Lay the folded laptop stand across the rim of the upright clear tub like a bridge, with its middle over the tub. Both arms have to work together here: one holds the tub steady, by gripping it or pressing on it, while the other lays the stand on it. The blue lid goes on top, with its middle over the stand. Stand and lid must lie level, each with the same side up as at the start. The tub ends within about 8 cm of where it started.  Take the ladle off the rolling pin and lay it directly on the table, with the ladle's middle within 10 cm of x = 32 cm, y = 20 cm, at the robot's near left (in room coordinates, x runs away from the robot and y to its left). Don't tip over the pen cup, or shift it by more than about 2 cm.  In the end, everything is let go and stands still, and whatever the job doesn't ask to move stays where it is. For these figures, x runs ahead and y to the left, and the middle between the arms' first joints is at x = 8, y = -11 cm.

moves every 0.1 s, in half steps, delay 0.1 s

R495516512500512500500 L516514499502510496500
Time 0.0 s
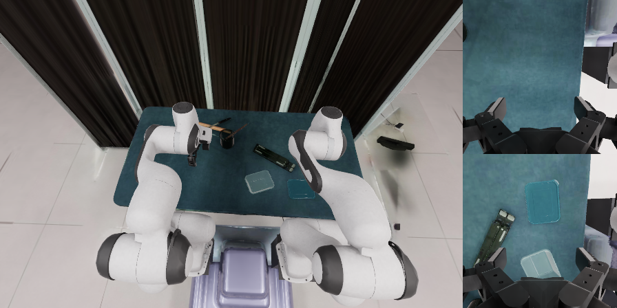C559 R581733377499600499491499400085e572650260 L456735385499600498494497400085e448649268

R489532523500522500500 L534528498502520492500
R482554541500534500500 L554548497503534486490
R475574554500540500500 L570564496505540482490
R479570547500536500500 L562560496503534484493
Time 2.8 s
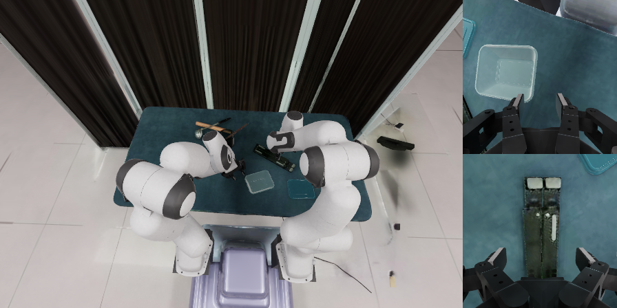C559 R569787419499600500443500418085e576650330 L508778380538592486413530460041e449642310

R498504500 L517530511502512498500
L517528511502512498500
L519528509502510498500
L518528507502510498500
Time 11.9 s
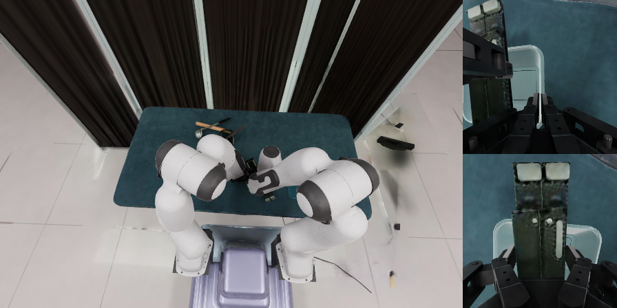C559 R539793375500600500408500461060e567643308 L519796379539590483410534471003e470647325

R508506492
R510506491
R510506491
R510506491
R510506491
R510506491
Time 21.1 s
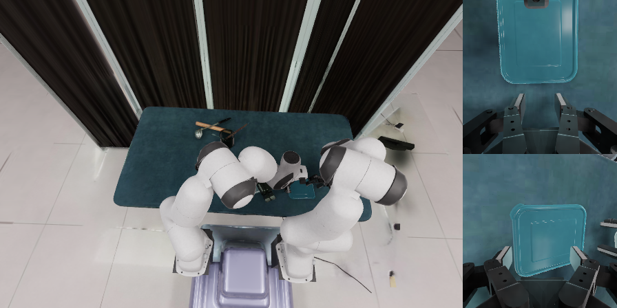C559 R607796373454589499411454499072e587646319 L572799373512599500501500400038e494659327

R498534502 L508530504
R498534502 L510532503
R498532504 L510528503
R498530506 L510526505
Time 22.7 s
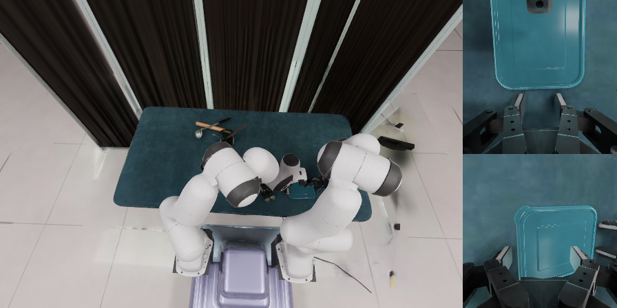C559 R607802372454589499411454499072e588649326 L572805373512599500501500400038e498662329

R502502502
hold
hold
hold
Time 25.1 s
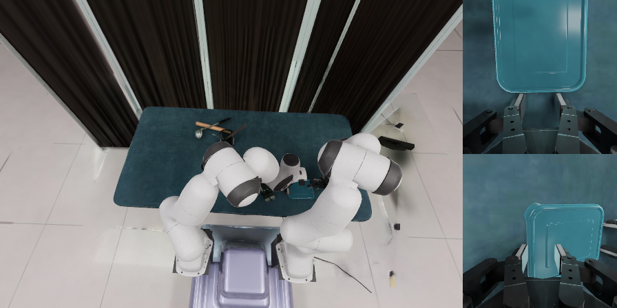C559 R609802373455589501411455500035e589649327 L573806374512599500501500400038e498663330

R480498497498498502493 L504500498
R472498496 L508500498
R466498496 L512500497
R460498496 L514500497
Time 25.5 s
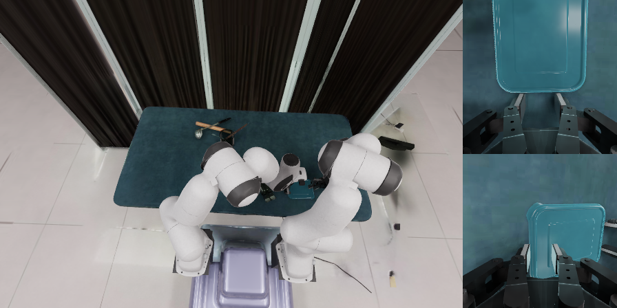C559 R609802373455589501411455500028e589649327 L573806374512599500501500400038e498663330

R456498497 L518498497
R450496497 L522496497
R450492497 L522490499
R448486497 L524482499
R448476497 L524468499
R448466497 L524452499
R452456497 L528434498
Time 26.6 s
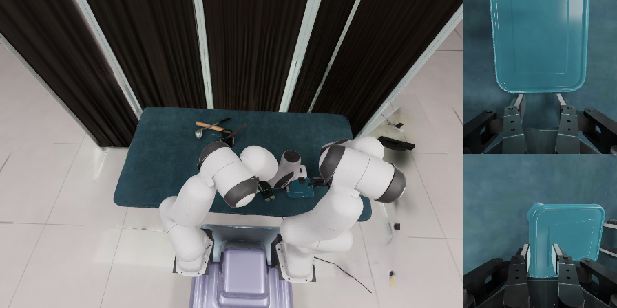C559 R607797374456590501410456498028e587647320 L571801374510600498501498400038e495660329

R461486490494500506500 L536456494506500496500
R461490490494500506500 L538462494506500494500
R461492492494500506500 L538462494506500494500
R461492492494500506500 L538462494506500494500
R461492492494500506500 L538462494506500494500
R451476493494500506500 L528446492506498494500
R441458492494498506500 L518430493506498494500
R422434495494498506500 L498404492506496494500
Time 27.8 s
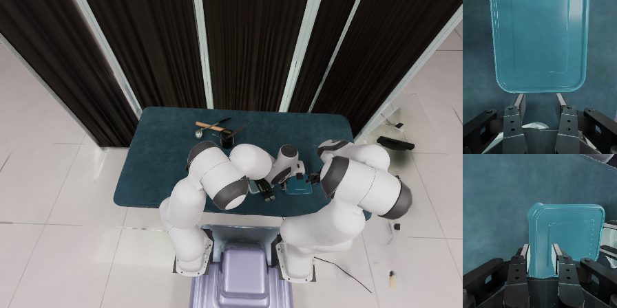C559 R600786375456590500410456496028e584643307 L564790375509600498503498400038e486653324

R360430500496488504500 L436402494506488494500
R377450495494490504500 L453422491506490494500
R380464497494488504500 L455436493506488494500
R378474499492488504500 L454444495508486494500
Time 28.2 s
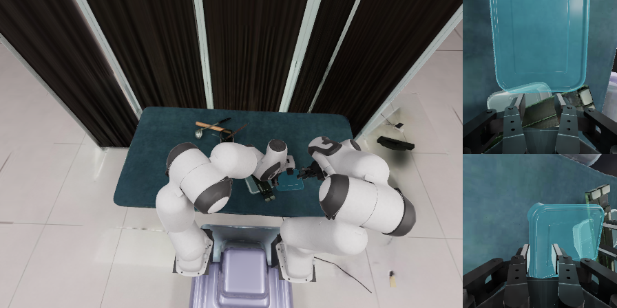C559 R587777377456590499411456491028e581642296 L551781375509600498508497400038e474647319

R388482499492490504500 L464452496508488494500
R380488503494490504500 L456458501508486494500
R376492507494490504500 L450462505508486492500
R386494507494492504500 L460464506510488491500
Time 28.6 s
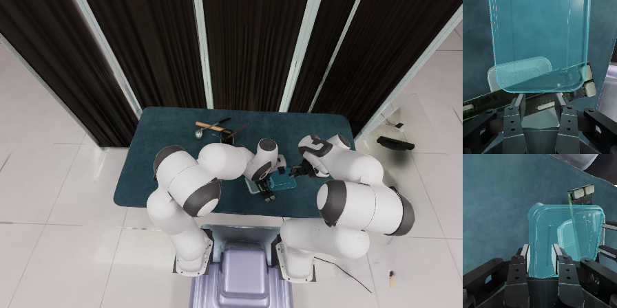C559 R576775379456590495411456486028e580642295 L540780375508600498514497401038e467644316

R382498511494490502500 L457466511510486491500
R383500513496490502500 L457466517511486491500
R391502515496492502500 L465466518511488489500
R397512514494494502500 L471474520513488489500
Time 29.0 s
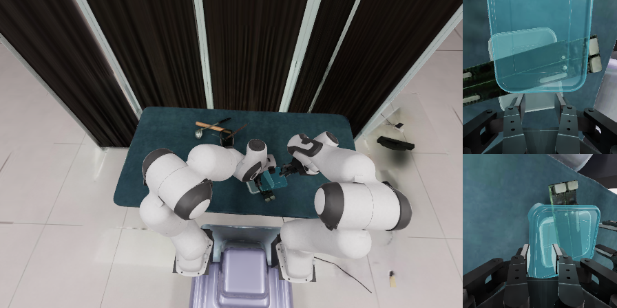C559 R563775380456589492413455480028e578642296 L528781374507600497519495402038e461643314

R409520512494494502500 L481478519513490489500
R419526511494494500500 L489482521513492489500
R428526508494496500500 L499480520513492489500
R440526508494498500500 L511482521511496489500
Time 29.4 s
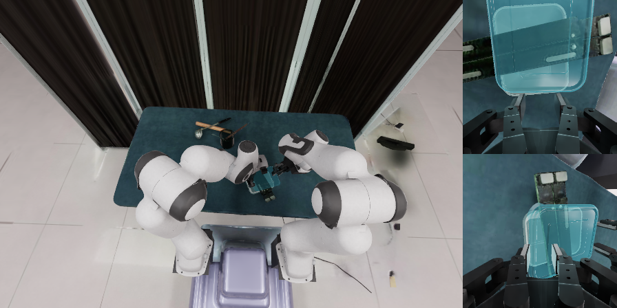C559 R555776382456589491414455477028e577642299 L520783374507600498524496403038e457643312

R450526505494500502500 L519482523511498489500
R458528503 L527484522511498489500
R460528502 L531486522511498491500
R462528502 L531490522511498491500
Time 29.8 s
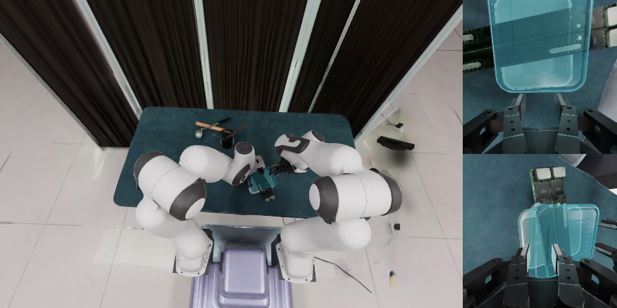C559 R552778382456589490414455477028e576642302 L517784374507600498525496403038e457643312

R460526504 L532494524510498491500
R462522504 L534494524510498491500
R462516504 L536488524510498491500
R464510504 L536484524510498491500
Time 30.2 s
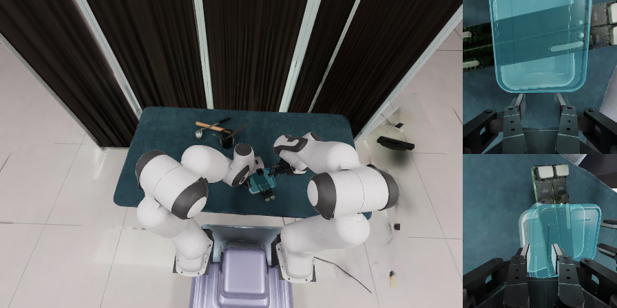C559 R552781382456589490414454478028e576642305 L516786374508600499525497403038e458643313

R464508504 L535480522510498491500
R464506504 L537478522510498491500
R464506502 L537478522510498491500
R464504502 L537478522510498491500
R464504502 L537478522510498491500
R464504502 L537478522510498491500
R465510512 L536482530510498491500
R463514518 L536484538510498491500
R463518524 L535486542510498491500
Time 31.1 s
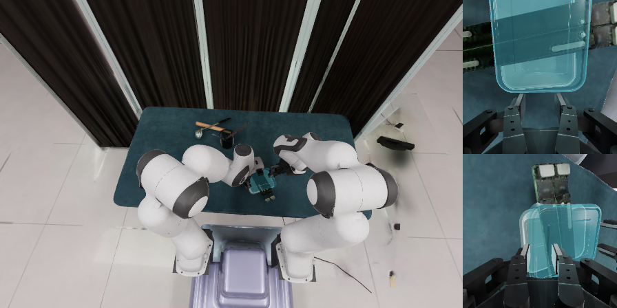C559 R552782383456589490414454478028e575643307 L516787374508600499525497403038e459643314

R463518520 L536484540508498492500
R465518520 L536484540508500492500
R467520520 L539484542508500492500
R467520522 L539486542508500494500
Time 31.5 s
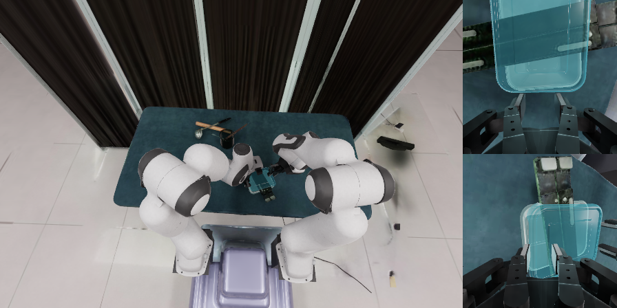C559 R551784385455589489414454478028e575643310 L516788376508600499526497403038e460643315

R465520518 L538486538508498494500
R465522516 L538488536508498494500
R467518512 L538486532508498494500
R467512510 L538484530508500494500
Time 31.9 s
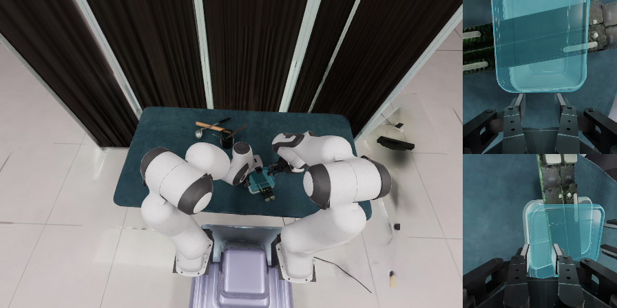C559 R551786386455589489414454478028e574644313 L516788378508600499526497403038e461643316

R466508508 L540482528508500494500
R466506508 L540480528508500494500
R466504508 L540480528508498494500
R466504508 L540480528508498494500
R466504508 L538480528508498494500
R466504506 L538480526508498494500
R472504506 L527484518506500496500
R478504503 L517490511504500498500
R484502503 L508494506502500498500
R490500503 L498496498500500500500
R496496502500500500510 L492492498
R504494502500500500510 L486488497
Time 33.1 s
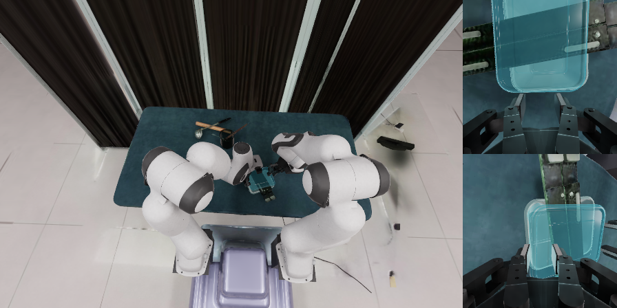C559 R551786387456589489414454478028e574644314 L516789378508600499525497403038e462644317

R512478505500500500507 L476468497
R525462511 L466446496
R539444510504502498507 L455426517
R553432509504504496507 L446412535
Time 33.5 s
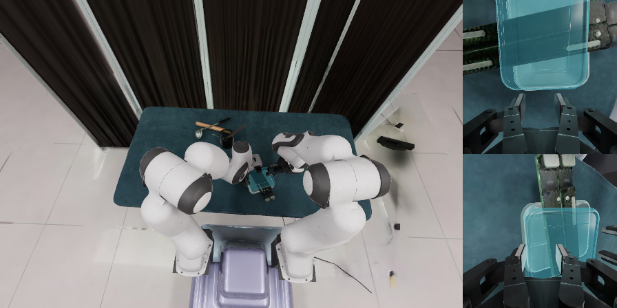C559 R551785385455588487415453477039e575644312 L515787379508600500525498403038e459643315

R560434502504506496522 L445416555
R564440494502506496517 L450426569
R565448486502506496514 L457438577
R553464487500506496505 L467458556
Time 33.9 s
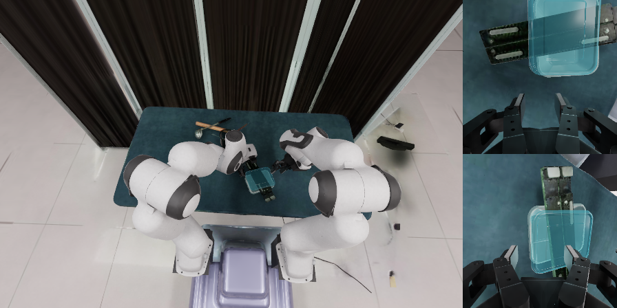C559 R558777385454588487415453476060e577642305 L509776388510599501526498403038e452642311

R555466487500506496511 L469462558
R559466486500506494511 L470464564496502506500
R567462486502506494507 L467460576496502506500
R560468490502506494500 L468470564496500506500
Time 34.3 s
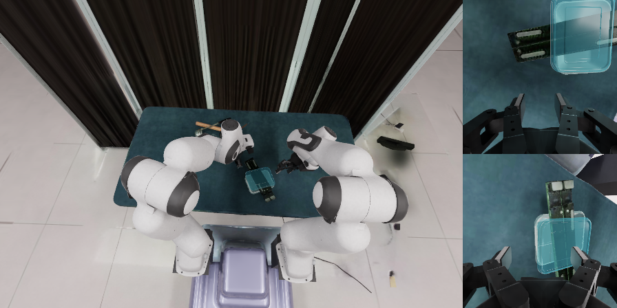C559 R564773382454588487416452476073e578642299 L506770397511599501526498403038e451642312

R559466488502506496508 L468470568496500506500
R561466488502506496508 L466470570496500506500
R567464486502506496505 L465464580496500506500
R558470493502506496500 L470470566496500504500
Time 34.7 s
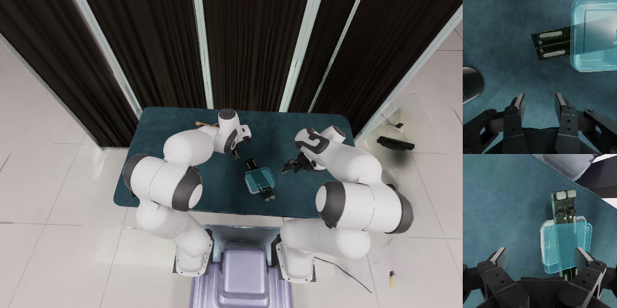C559 R571769380454588487415452477081e579642294 L502765408510599501525499403038e453643315

R552472495502504496500 L470472570494500504500
R546474497502502496500 L470474574494500504500
R548474497502502494500 L469474584494500504500
R542478501504502494500 L474478568494498502500
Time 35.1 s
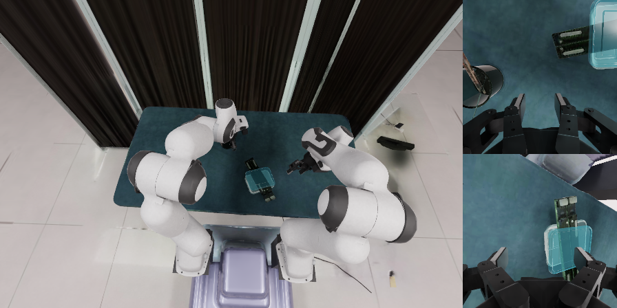C559 R576766378454588487415452478081e579642290 L499761418510600502525499403038e455643319

R536482506504502496500 L474484572494498502500
R527486508 L475490578494498502500
R523490509 L471490588494500502500
R523492509 L474494572494500502500
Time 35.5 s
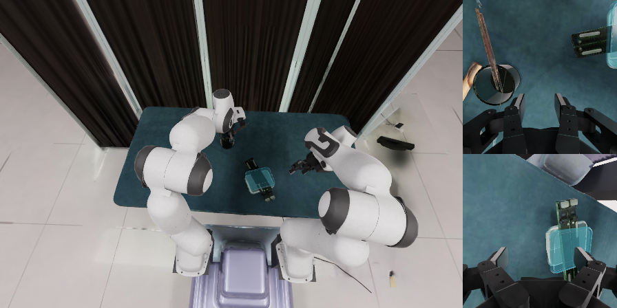C559 R579764377454588488415452478081e580642289 L496759429510600502525499403038e459645325

R523492509 L475500578494498502500
R521494509 L475506580494498502500
R514494507 L473508590494498502500
R506498504 L476506574494500502500
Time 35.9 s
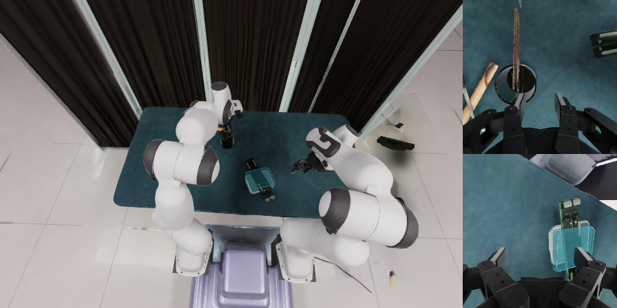C559 R581763378455589489414454478081e580642288 L493759440510600501525499403038e463648333

L475512578496492500500
L477516582498484498500
L475522588500478496500
L478516571500482498500
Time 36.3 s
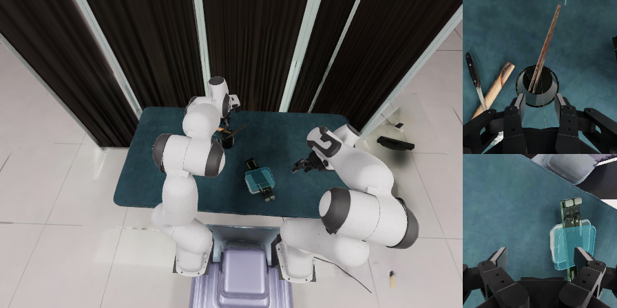C559 R582763378455589489414454478081e580642288 L491761450510599502528499404038e466653340

L478522573500482498500
L483528579502480496500
L481532589504478496500
L484526575504480496500
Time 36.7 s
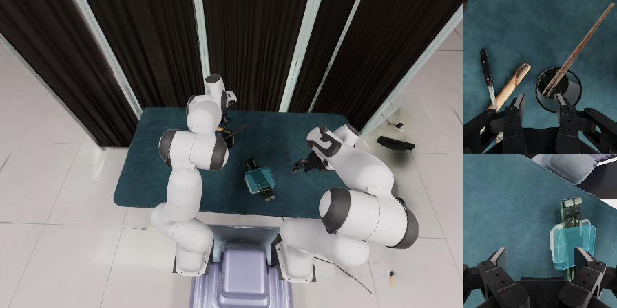C559 R582763378455589489414454478081e580642288 L487767461513599504537499407038e469659349

L485532577504480498500
L489536579504478496500
L487542587504476496500
L490532575504480496500
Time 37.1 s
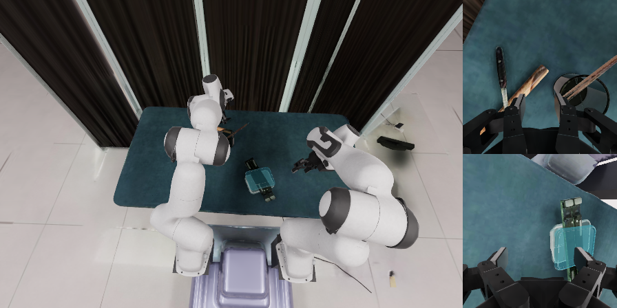C559 R582763378455589489414454478081e580642288 L485773471515599506544499410038e470665357

L490534573504480498500
L492532569504482498500
L494528564504482498500
L496524560504484498500
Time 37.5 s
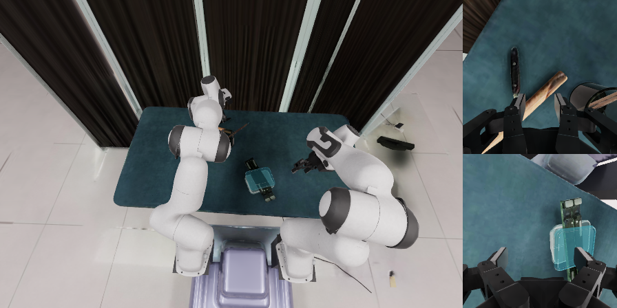C559 R582763378455589489414454478081e580642288 L483780479516598508550499414038e470673363

L495518552504484498500
L497510546504486498500
L496504540504488498500
L498500534504490498500
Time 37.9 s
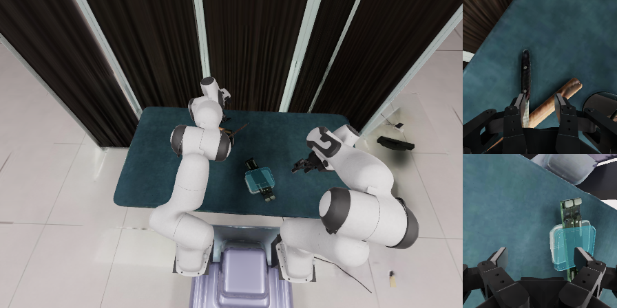C559 R581763378455589489414454478081e580642288 L482785484517598510555499416038e470679368

L498498532502490498500
L498498530502490498500
L498498530502490500500
L500496526502490500500
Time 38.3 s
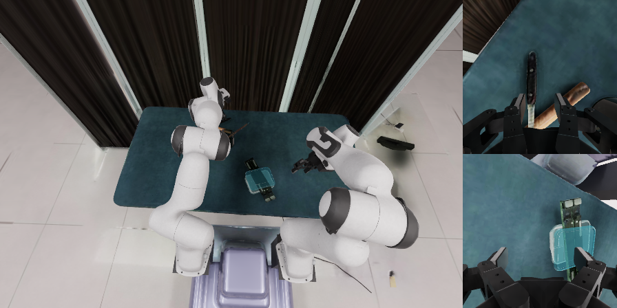C559 R581763378455589489414454478081e580642288 L482787487518598511556499417038e470681370

L499492520502492500500
L501488516502494500500
L501484514502494500500
L501484514502494500500
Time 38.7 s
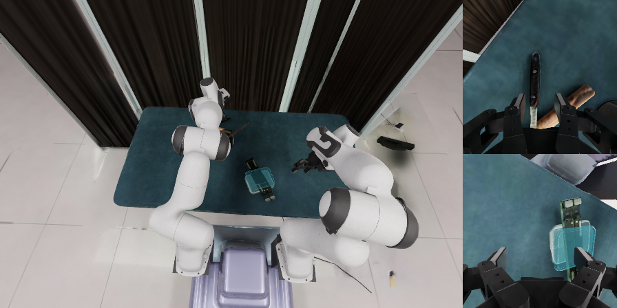C559 R581763378455589489414454478081e580642288 L482789488518598511557499418038e470683371

L501484514502494500500
L499486510
L498490506
L498496502
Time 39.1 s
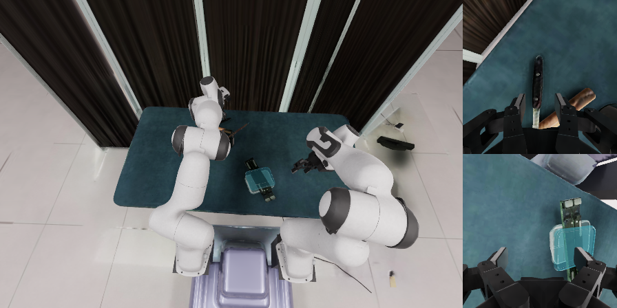C559 R581763378455589489414454478081e580642288 L482787490518598513559500419038e470683371

hold
hold
L498502496
L498502496
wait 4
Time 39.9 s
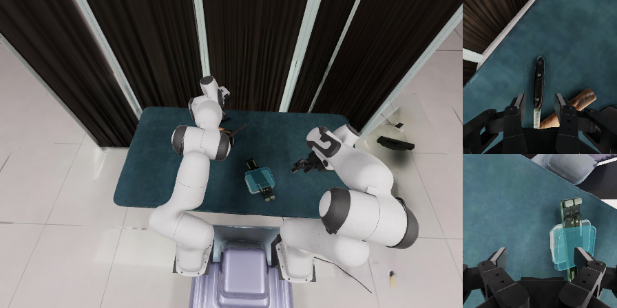C559 R581763378455589489414454478081e580642288 L482787490518598513560500420038e470683371

L496516500
L494534502
L494552502
L494558504
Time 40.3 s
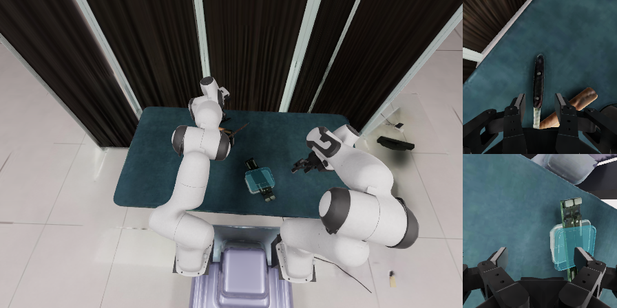C559 R581763378455589489414454478081e580642288 L481789490517598512560500420038e470684371

L497552510
L501542512
L503530514
L505524514506502498500
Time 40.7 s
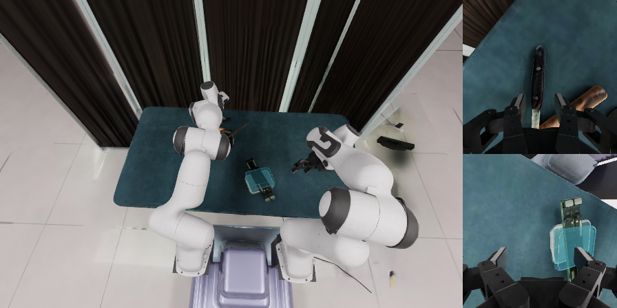C559 R581763378455589489414454478081e580642288 L480796489516598511560499420038e470687373

L505514514506502498500
L505514514504502496500
L505514512504502496500
L503516512504502496500
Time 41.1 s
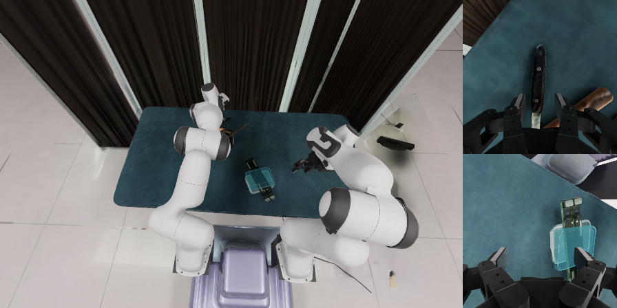C559 R581763378455589489414454478081e580642288 L480800489516598511560499420038e470689374

L503520512504502496500
L505514512506502498500
L505510512506502498500
L505504512506502496500
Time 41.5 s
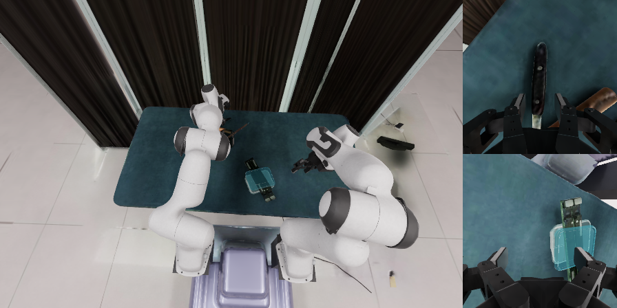C559 R581763378455589489414454478081e580642288 L480802489516598511560499420038e470691375

L505500510506502496500
L505498512506502496462
L505498510506502496462
L504500508504502496466
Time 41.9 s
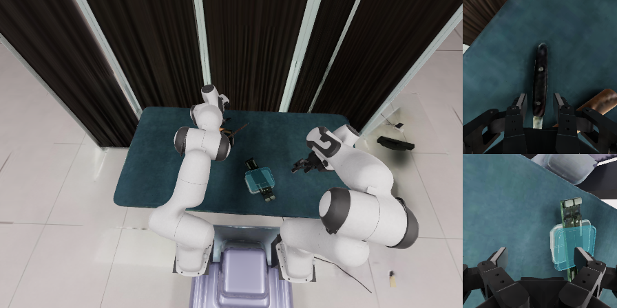C559 R581763378455589489414454478081e580642288 L480802490516598512560500420029e470691375

L504502504502502498476
L502502502500502498482
L502502502500500500482
L502502502500500500482
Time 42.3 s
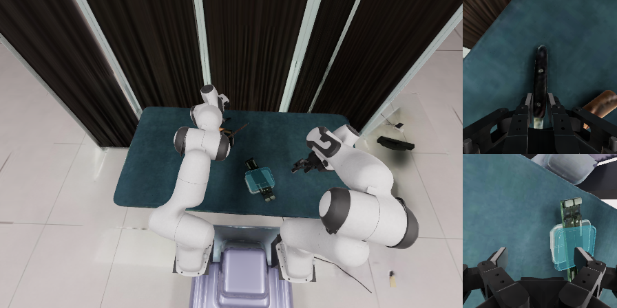C559 R581763378455589489414454478081e580642288 L481802490517598513559500420018e470691375

hold
hold
hold
hold
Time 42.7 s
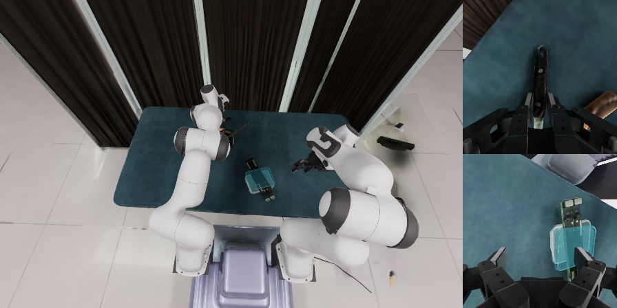C559 R581763378455589489414454478081e580642288 L481802491518598513559500419018e469691375

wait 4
L500476498
L500452498
L491422489
L480396475
L454384443
L428382408
